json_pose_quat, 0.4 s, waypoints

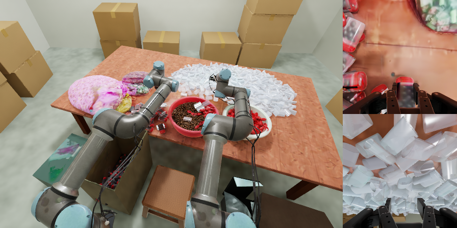R 1068 -389 106, 73 -6 -68, 8 100 0, 54. L 899 76 43, 9 3 -100, 97 -23 8, 34. Camera -129 -55 952, 69 3 -73, 4 -100 0
{"right": {"position": [1.068, -0.389, 0.106], "rotation": [0.401, 0.037, 0.915, -0.017], "gripper": 0.054}, "left": {"position": [0.899, 0.076, 0.043], "rotation": [0.016, 0.782, 0.622, 0.042], "gripper": 0.034}}

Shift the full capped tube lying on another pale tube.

{"right": {"rotation": [0.402, 0.037, 0.915, -0.017], "gripper": 0.055}, "left": {"position": [0.903, 0.082, 0.041], "rotation": [0.022, 0.641, 0.766, 0.037], "gripper": 0.016}}
